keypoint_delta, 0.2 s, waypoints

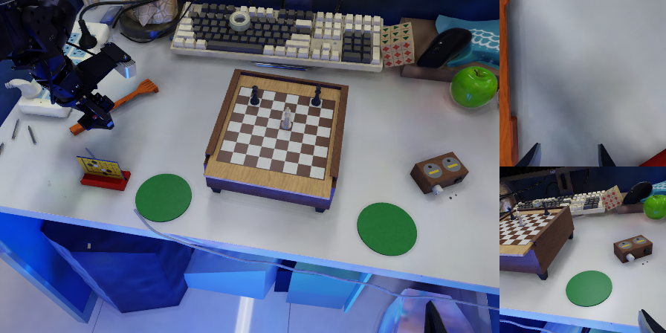R 237 454 132, -10 15 98, 98 17 8, 88. L -257 550 493, 22 96 19, 70 -1 -72, 34. Camera 605, 0 82 58, 100 0 0

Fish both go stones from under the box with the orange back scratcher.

L465508491532483532525481537
